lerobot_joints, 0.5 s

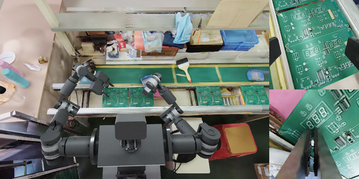R joints 144 -109 54 66 22 -112 4, 430 -150 128, 8 10 -99, -69 72 2, 3. L joints -133 -83 128 -78 -69 96 65, 414 160 175, -24 -58 -78, -94 35 3, 86. Camera -28 -3 1302, 37 -3 -93, -2 -100 2
{"right_j1.pos": 144.2, "right_j2.pos": -109.4, "right_j3.pos": 53.6, "right_j4.pos": 66.2, "right_j5.pos": 22.1, "right_j6.pos": -111.7, "right_j7.pos": 4.0, "right_grip.pos": 3, "left_j1.pos": -133.3, "left_j2.pos": -82.7, "left_j3.pos": 127.6, "left_j4.pos": -77.7, "left_j5.pos": -69.1, "left_j6.pos": 96.3, "left_j7.pos": 64.8, "left_grip.pos": 100}

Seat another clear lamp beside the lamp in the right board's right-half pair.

{"right_j1.pos": 144.9, "right_j2.pos": -105.6, "right_j3.pos": 47.9, "right_j4.pos": 67.4, "right_j5.pos": 28.9, "right_j6.pos": -109.4, "right_j7.pos": 7.6, "right_grip.pos": 0, "left_j1.pos": -133.3, "left_j2.pos": -82.7, "left_j3.pos": 127.6, "left_j4.pos": -77.7, "left_j5.pos": -69.1, "left_j6.pos": 96.3, "left_j7.pos": 64.8, "left_grip.pos": 100}
